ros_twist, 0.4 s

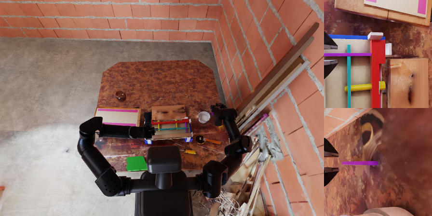R 629 -449 62, 65 -3 -76, 4 100 -1, 17. L 390 86 131, 34 1 -94, 2 -100 0, 17. Camera -90 4 1328, 49 -1 -87, -4 -100 -1

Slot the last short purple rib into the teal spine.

right_twist: {linear: {x: 0.002, y: 0.002, z: -0.003}, angular: {x: -0.01, y: 0.00, z: 0.00}}
right_gripper: {position: 0.019}
left_twist: {linear: {x: 0.000, y: 0.000, z: 0.000}, angular: {x: 0.00, y: 0.00, z: 0.00}}
left_gripper: {position: 0.018}
